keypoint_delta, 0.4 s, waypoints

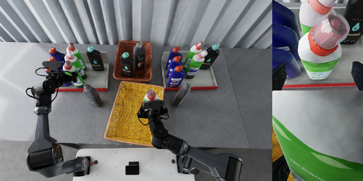R 72 738 281, -13 53 84, 99 -2 17, 62. L -365 707 441, 0 66 75, 100 1 0, 90. Camera 926, 1 90 44, 100 -1 0

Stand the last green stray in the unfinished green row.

R498489499533490511451493499 L500500500495500500504500500
